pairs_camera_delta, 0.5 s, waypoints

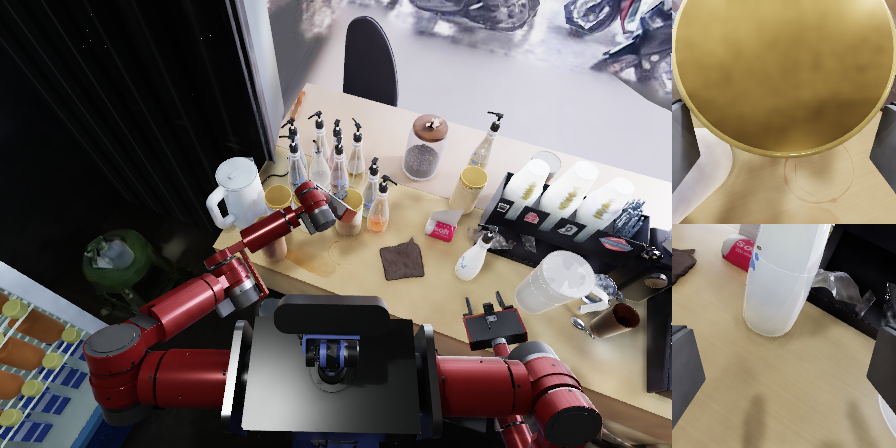R 438 227 1185, 1 -61 79, 95 -24 -20, 78. L 17 -51 1262, 34 12 93, 75 57 -34, 78. Camera 1232, 0 -51 -86

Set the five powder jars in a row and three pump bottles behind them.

L: position x=+4 y=-4 z=+2 rotation rx=+0.1 ry=+0.0 rz=+0.0 grip=-21
